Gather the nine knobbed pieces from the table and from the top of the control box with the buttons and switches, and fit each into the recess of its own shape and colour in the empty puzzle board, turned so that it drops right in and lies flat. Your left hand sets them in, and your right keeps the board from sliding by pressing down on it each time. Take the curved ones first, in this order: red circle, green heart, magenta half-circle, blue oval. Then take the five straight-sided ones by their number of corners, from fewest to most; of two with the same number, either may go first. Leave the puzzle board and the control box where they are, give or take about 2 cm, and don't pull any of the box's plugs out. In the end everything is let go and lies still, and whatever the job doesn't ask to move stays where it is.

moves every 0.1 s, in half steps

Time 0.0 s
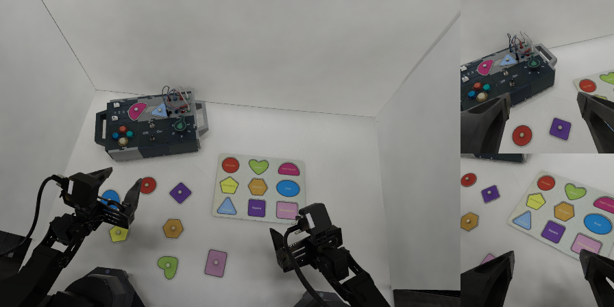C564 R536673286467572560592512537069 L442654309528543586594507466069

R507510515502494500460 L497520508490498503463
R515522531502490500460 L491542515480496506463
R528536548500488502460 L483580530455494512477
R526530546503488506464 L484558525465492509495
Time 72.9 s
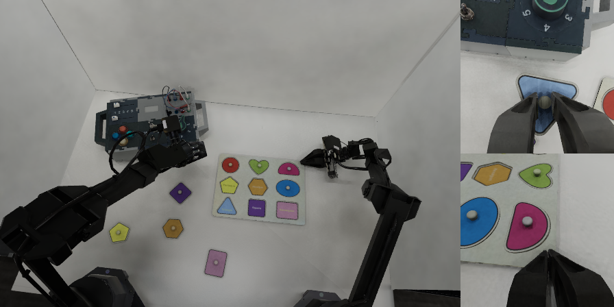C564 R569732353415553502503501600000 L468705345488590542594497533012

L577570393495406510490
L589570398497404510490
L590568406497410510490
L590568408497420508490
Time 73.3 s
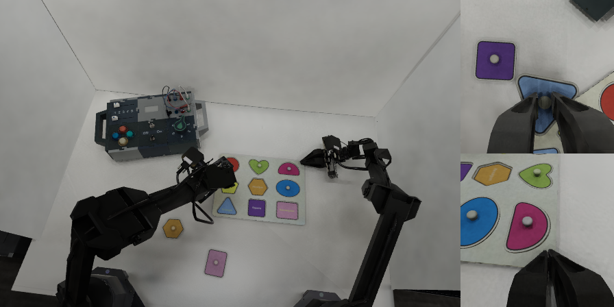C564 R569732353415553502503501600000 L485717328465590527559499581012

L585560416497444508490
L577554423497462506490
L555544441499482506490
L536536457501494506490
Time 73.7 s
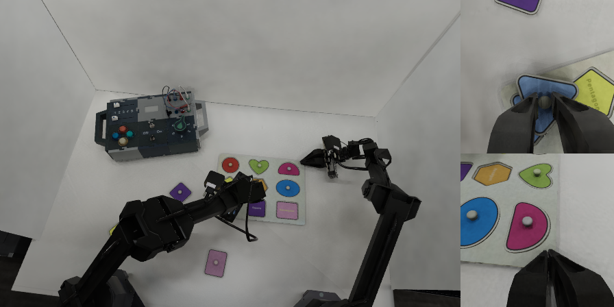C564 R569732353415553502503501600000 L499725315460590517540500592012

L516526475
L503518488
L495512494
L492508497
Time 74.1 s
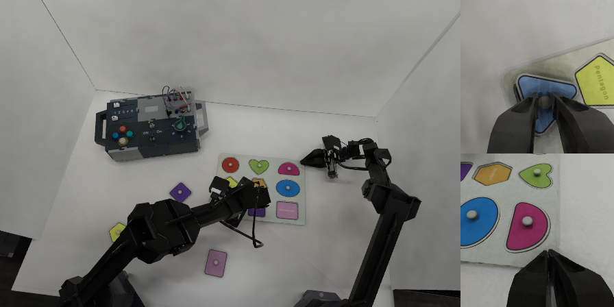C564 R569732353415553502503502600000 L501727313459590517539500592012

L490506497
L490506497
L490506497
L490506497
L490506497
L492504497
L494504497
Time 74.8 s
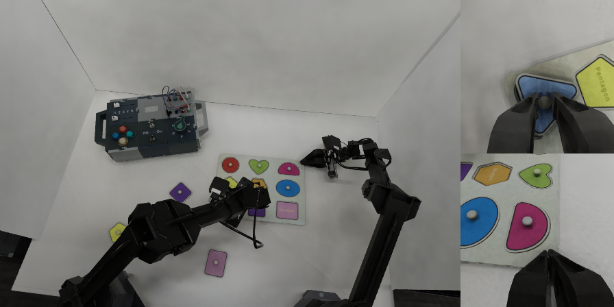C564 R569732353415553502503502600000 L501728313458589518539500592012

L496502496
L496502498
L496502498
L496502498
hold
L496502498
hold
L496500498
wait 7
R500508496 L508502497
R501514492 L518504494
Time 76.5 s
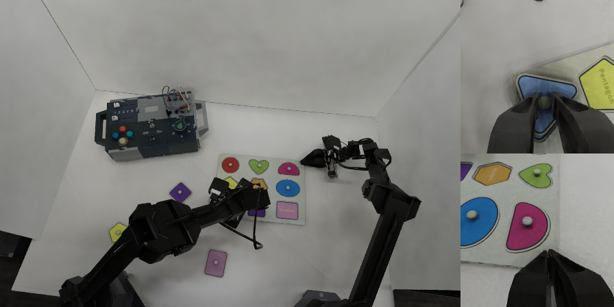C564 R569732353415553502503502600000 L500728313457588518540501592012

R501512494 L520508494
R499512494 L520510494
R499512494 L512510497
R499512494 L508510501
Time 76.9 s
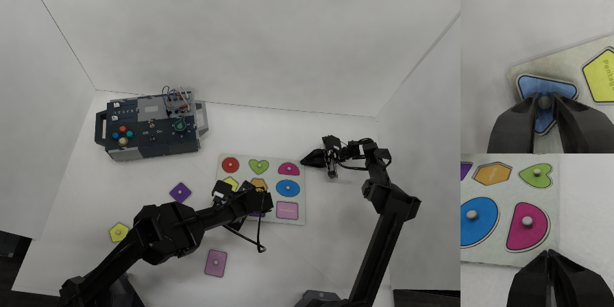C564 R569732353415553502503501600000 L502730311457588518540501592012

R499512494 L506508501
R499512494 L506508503
R499512494 L506506503
R499512494 L506502503
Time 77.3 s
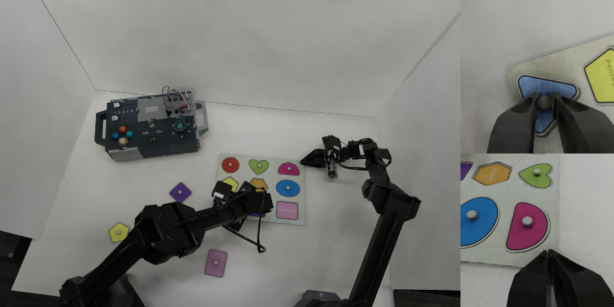C564 R569732353415553502503501600000 L502731311456588518540501592012

R499512494 L506502503
R499512494 L506502501
R499512494 L506502503
R499512494 L506504501
R499512494 L506502503
R499512494 L506502503
R499512494 L506502503
R499512494 L506502503
R499512494 L506502503
R499512494 L506502503
R499512494 L506502503
R499512494 L503484508
R499512494 L497468514
R499512494 L496470520500502498490
R499512494 L498472526
R499512494 L507488513
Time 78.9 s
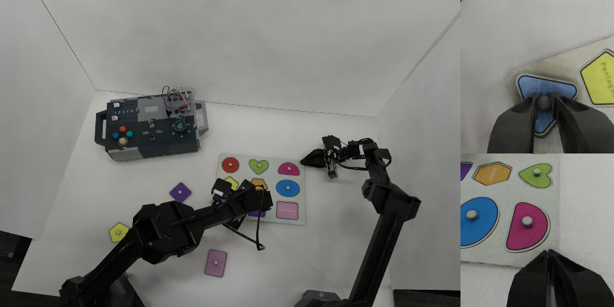C564 R569732353415553502503501600000 L501729312456588517541502591012

R499512494 L518496498
R499512494 L518504494
R499512494 L512510495
R499512494 L506514499
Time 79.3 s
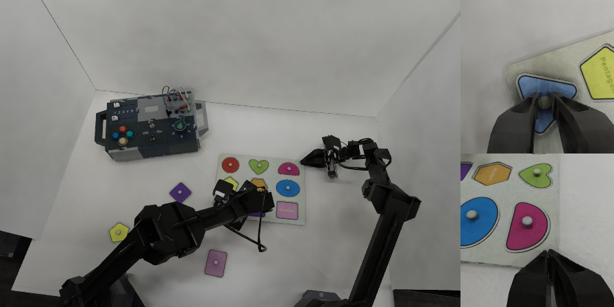C564 R569732353415553502503501600000 L503730311457588518541502591012

R499512494 L504512502
R499512494 L504506504
R499512494 L504502502
R499512494 L504502504
R499512494 L504502504
R499512494 L504500504
R499512494 L502502504
R499512494 L502500504
R499512494 L502500504
R499512494 L502502504
R499512494 L502500504
R499512494 L504500502
R499512494 L502500504
R499512494 L502500504
R499512494 L502502504
R499512494 L504500502
R499512494
R499512494
R499512494 L502500502500500498520
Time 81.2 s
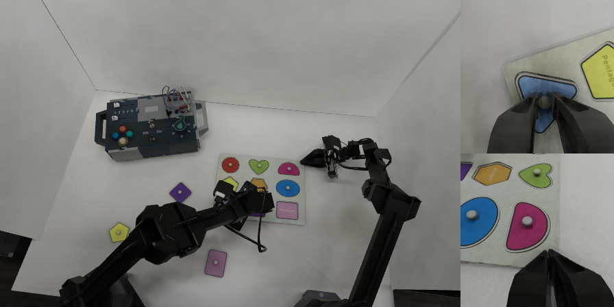C564 R569732353415553502503501600000 L503731312457589518541501591014

R499512494 L502502504500500498520
R499512494 L502502502500500498515
R499512494
R499512494 L502472504
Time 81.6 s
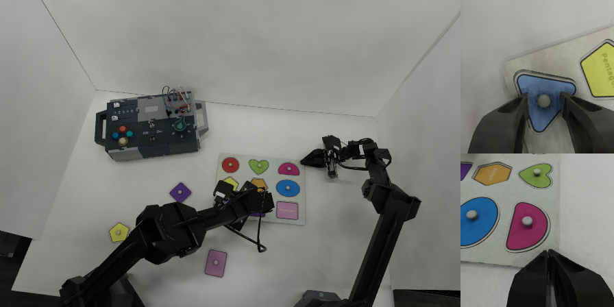C564 R569732353415553502503501600000 L503731312458589518541501591030

R499512494 L505444506
R499512494 L491420511498510496500
R499512494 L479406516497520488500
R499512494 L434422526490546479500
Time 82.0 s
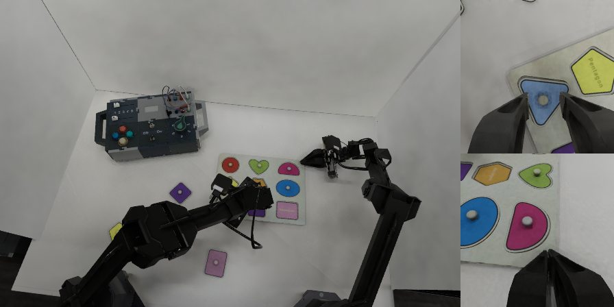C564 R569732353415553502503501600000 L501720312462591519551503586030

R499512494 L395442537483566471500
R500506496 L362468546477578468500
R500500500 L343488546471580470500
L343506540468580475500
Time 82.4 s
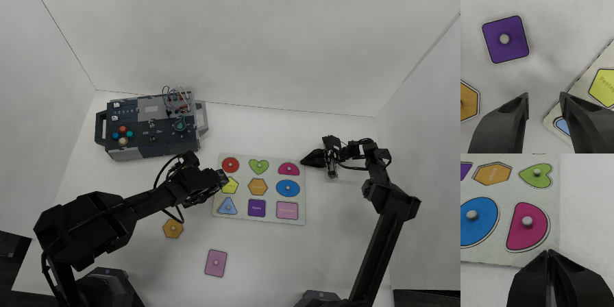C564 R569732353415553502503501600000 L478716320487598514588504548030

L351516535466578479500
L388530526471562485500
L419536517475546490500
L468546505486524495500
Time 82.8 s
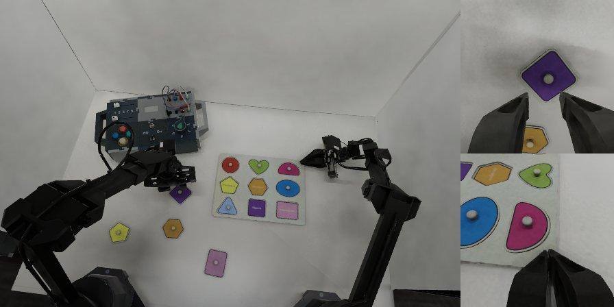C564 R569732353415553502503501600000 L459721325497600499599503510030

L500548502494508499500
L512530503
L508516501
L504506502
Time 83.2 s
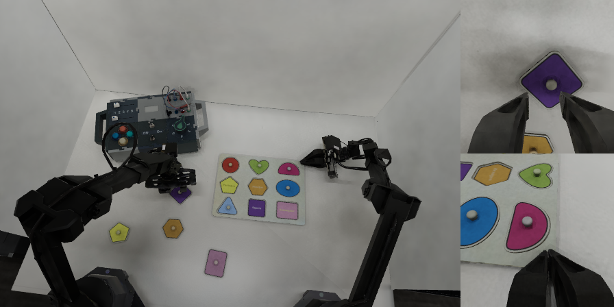C564 R569732353415553502503501600000 L459725325498600497600503508030

L502504502
L502502502
L502502502
L502502502
L502502502
L502502502
L502502502
L502502502
L502502502
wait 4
L506508503
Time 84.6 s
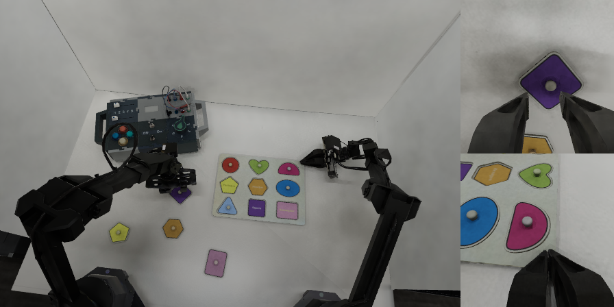C564 R569732353415553502503501600000 L459726325498600497600502508030

L513516507
L515522507
L510524505
L506522501
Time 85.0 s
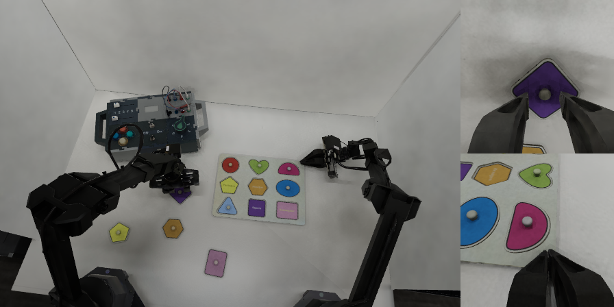C564 R569732353415553502503501600000 L461729326498600497600502508030

L502522500
L502518500
L500516500
L500510500500500500469
